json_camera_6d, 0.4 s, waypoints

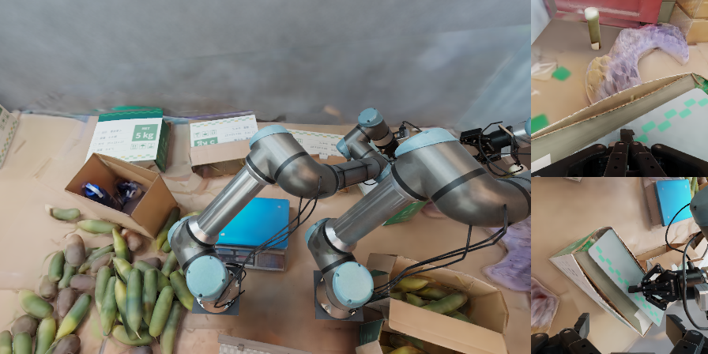R 693 -87 1014, -50 21 84, -75 -59 -30, 88. L 566 -64 1189, 63 49 60, -18 84 -50, 1. Camera 1272, -1 -51 -86
{"right": {"position": [0.693, -0.087, 1.014], "rotation": [-0.429, 0.779, -0.457, -0.749, -0.590, -0.302], "gripper": 0.088}, "left": {"position": [0.566, -0.064, 1.189], "rotation": [0.752, -0.210, -0.624, -0.183, 0.844, -0.504], "gripper": 0.001}}

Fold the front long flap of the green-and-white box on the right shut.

{"right": {"position": [0.693, -0.088, 1.014], "rotation": [-0.429, 0.778, -0.458, -0.748, -0.591, -0.302], "gripper": 0.088}, "left": {"position": [0.565, -0.060, 1.194], "rotation": [0.754, -0.210, -0.623, -0.183, 0.844, -0.505], "gripper": 0.000}}
